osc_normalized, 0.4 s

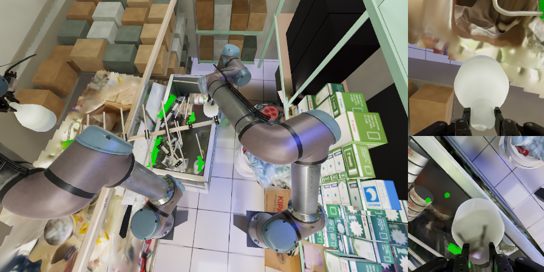R 642 31 369, -27 28 -92, -74 -67 1, 28. L 394 801 662, 0 33 -94, -99 -13 -5, 33. Camera 72 1 1226, 38 6 -92, 7 -100 -4

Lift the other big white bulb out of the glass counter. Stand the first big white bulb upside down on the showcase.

[0.000, 0.000, -0.013, 0.001, -0.004, 0.000, -0.36, 0.000, -0.002, -0.014, 0.000, 0.000, 0.000, -0.37]
